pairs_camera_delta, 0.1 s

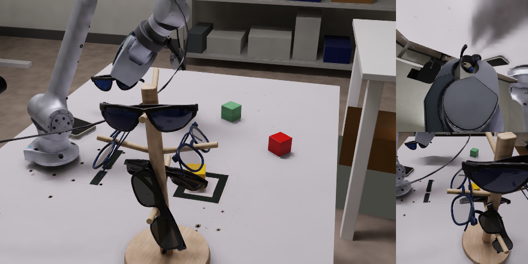R -207 -166 1307, -61 54 58, -5 70 -71, 42. Camera 594, 0 -88 -48

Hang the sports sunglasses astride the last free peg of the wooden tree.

position x=+26 y=-5 z=-13 rotation rx=+5.5 ry=+1.2 rz=-4.4 grip=-11
